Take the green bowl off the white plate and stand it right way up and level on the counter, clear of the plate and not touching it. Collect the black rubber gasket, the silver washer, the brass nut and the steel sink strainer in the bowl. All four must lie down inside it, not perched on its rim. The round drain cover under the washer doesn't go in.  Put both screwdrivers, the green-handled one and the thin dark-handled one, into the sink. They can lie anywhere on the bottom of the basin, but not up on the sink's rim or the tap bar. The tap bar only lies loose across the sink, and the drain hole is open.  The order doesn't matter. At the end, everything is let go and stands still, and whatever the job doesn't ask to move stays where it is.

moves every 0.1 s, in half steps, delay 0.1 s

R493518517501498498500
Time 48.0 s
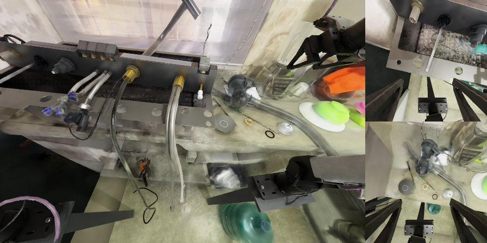C553 R597539340493587548599502511090 L375540309495590544599498514090

R484538532502494496500
R469574546498490495488
R455594554497488497488
R440618559500484496473
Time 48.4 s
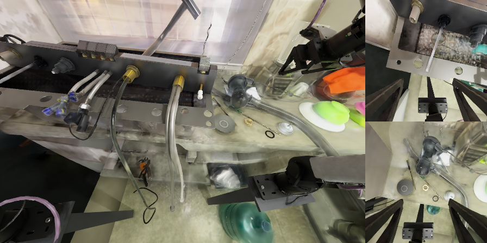C553 R593550344492589544599500516079 L375540309495590544599498514090

R431628559502484496479
R424634550504482495469
R422634545506482496479
R426630535506484496475
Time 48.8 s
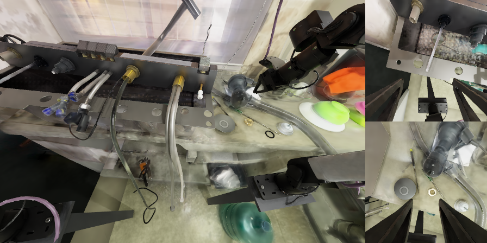C553 R580575348490592537596499528038 L375540309495590544599498514090

R430624531508486497485
R443600530508488497492
R457580529510490498500
R470552533512492498500
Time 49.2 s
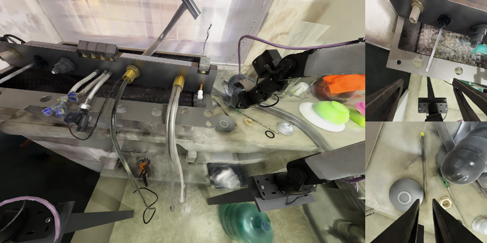C553 R571595349488593534593498537024 L375540309495590544599498514090

R479538528509494500500
R487520520507496499500
R490510513504496500500
R494504504
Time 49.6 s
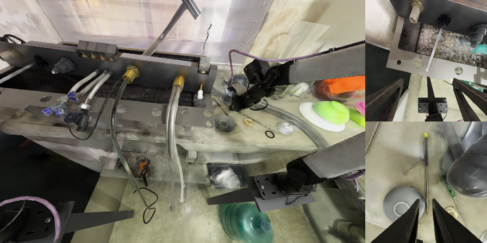C553 R569599353488592538592497538024 L375540309495590544599498514090

R496504500
R497506497
R498506495
R498506495
R498506495
R499504497
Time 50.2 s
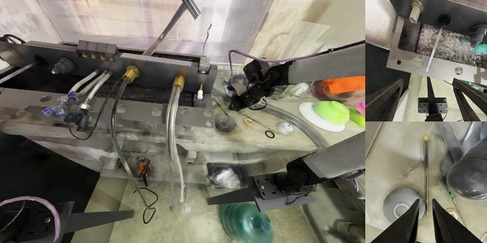C553 R568599353487592538592496539024 L375540309495590544599498514090

hold
hold
hold
hold
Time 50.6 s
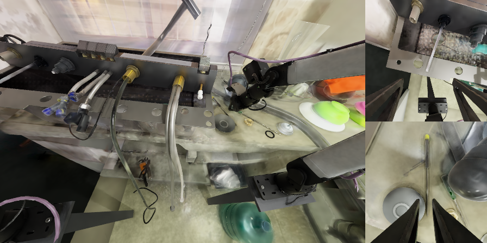C553 R568600353488592537592496540024 L375540309495590544599498514090

R491496526506500502500
R483492556514500504500
R478510571514500504500
R473522582515500505500
R477532568513500506500
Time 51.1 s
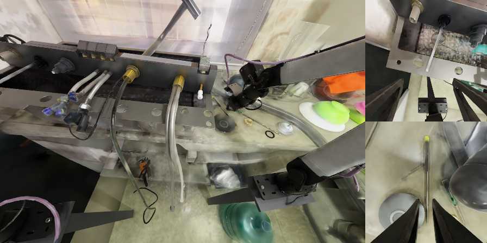C553 R566604358487592538592496540024 L375540309495590544599498514090

R481534553509500504500
R489528535507500503500
R494524524504500500500
R495520515
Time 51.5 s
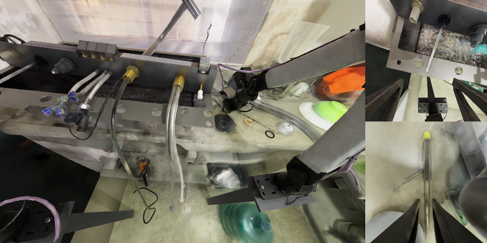C553 R565613361488592537592496540024 L375540309495590544599498514090

R499522506500500500500
R498516504
R500514500
R502514496
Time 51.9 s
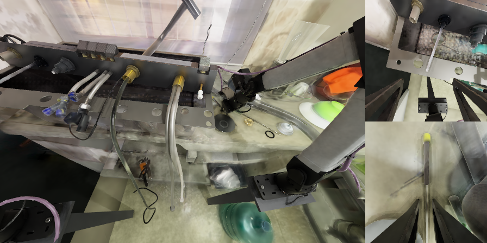C553 R565614363487591539592496540023 L375540309495590544599498514090

R502514494
R502514494
R502516494
R502514494
R503514493
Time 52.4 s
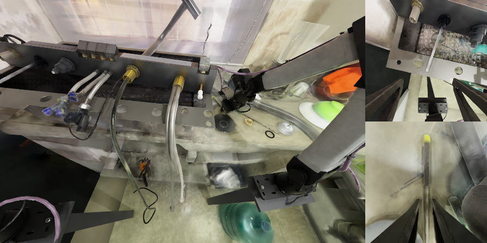C553 R565614363487591539592496540023 L375540309495590544599498514090

R503514493
R503514493
R514496488500494504495
R524480484507488509495
R533478479510486511493
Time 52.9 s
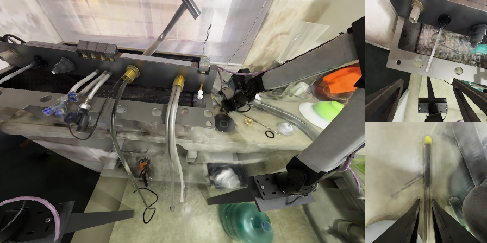C553 R564614363483590541590497543019 L375540309495590544599498514090

R537476479514486513495
R532476477514486513500
R525476478518486514500
R521480472516488513500
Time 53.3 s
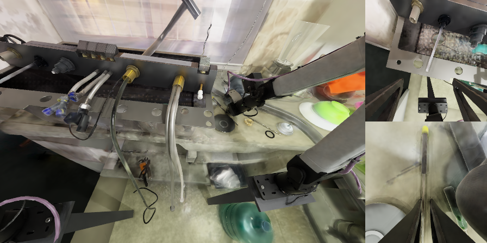C553 R571614358477587543588500547015 L375540309495590544599498514090

R520482469515490511500
R518486469513492510500
R519490467511492509500
R517496470508494508500
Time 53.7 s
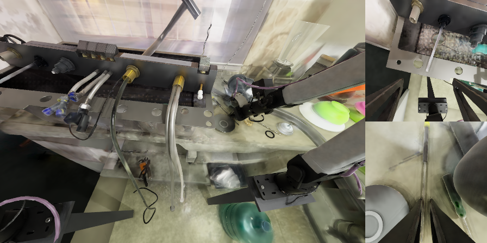C553 R574613353471583548586501550015 L375540309495590544599498514090

R513500475503496503500
R508500482
R508500482
R508500482
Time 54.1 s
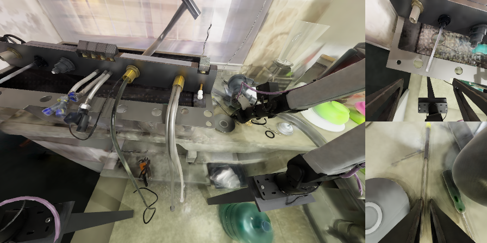C553 R574613352469581550585501552015 L375540309495590544599498514090

R508500482
R508500482
R508500482
R506500485
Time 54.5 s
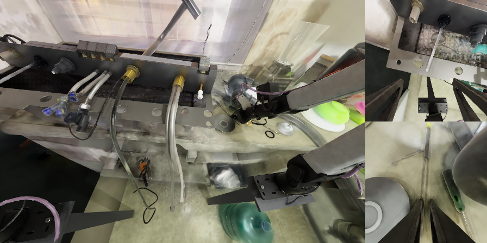C553 R575613351469581550585501552015 L375540309495590544599498514090

R504498491
R502500494
hold
hold
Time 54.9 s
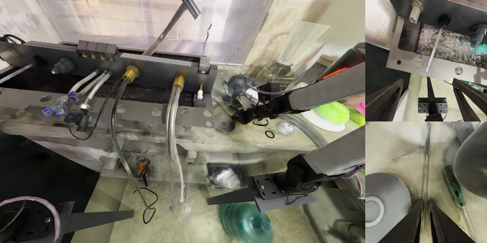C553 R575613350469582548585502552015 L375540309495590544599498514090

hold
R501500503502500501494
R501502503502500501494
R499502502502500501488
R498504499500500500492
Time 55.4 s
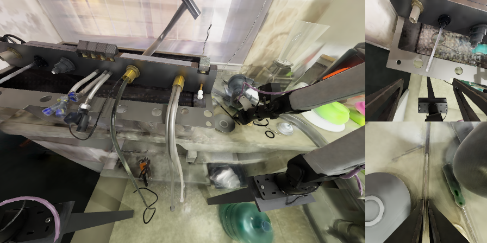C553 R575613350468582548585503552003 L375540309495590544599498514090

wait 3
R501490503498500499498
R501476503494500498498
R500464504
R500456509
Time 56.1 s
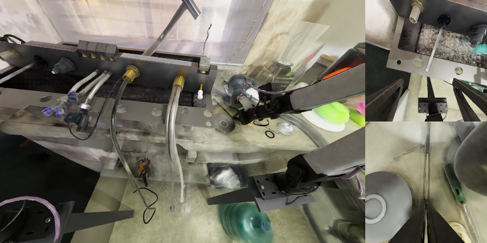C553 R576612348469583545585504552002 L375540309495590544599498514090

R493452510503496497498
R485446515510490498498
R476432516514486497498
R469418517516484498498
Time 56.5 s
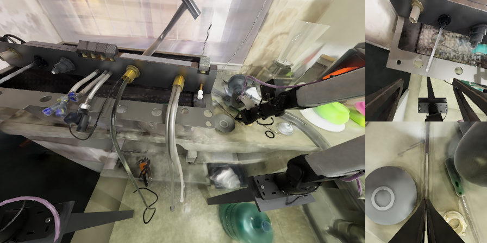C553 R576609345470586541585505553002 L375540309495590544599498514090

R471388518523484497498
R478364515527488494498
R487336514535496495498
R491318511540502498498
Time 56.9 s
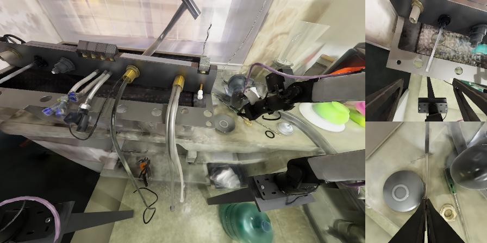C553 R573593344470583547582498557002 L375540309495590544599498514090

R492320509543504501498
R493326506542504503498
R491354507536502502498
R488372508532498501498
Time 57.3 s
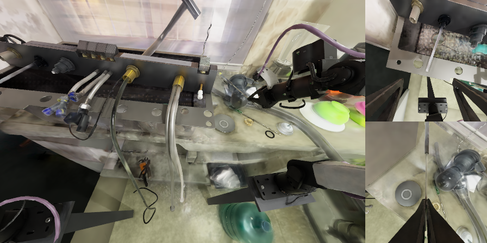C553 R573569343471573562582486555002 L375540309495590544599498514090

R486398512528496501498
R486410513525494502498
R487428516523496503498
R485436520523496503498
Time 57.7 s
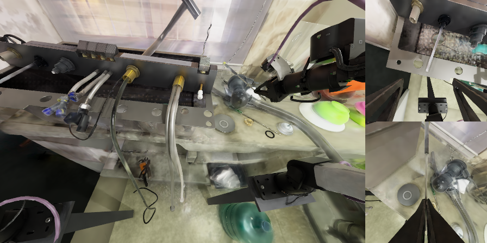C553 R573562342472571564582483555002 L375540309495590544599498514090

R487442520523496503498
R488442523523496503498
R488442523523496503498
R487442525522496505498
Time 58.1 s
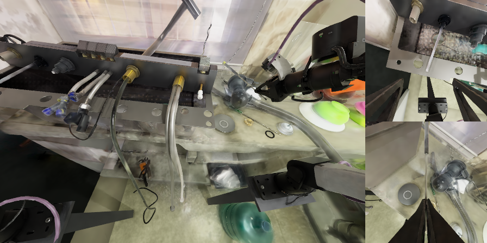C553 R573561341472571564581482555002 L375540309495590544599498514090

R488446523520498504498
R489460519516498503498
R493478512510498502498
R499492506
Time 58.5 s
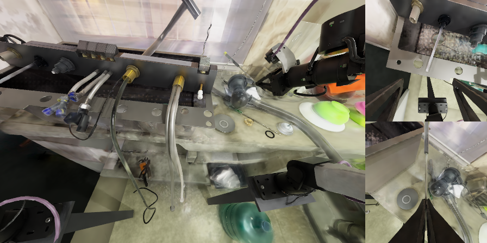C553 R571555344470565570581479555002 L375540309495590544599498514090

R501498503
hold
hold
hold
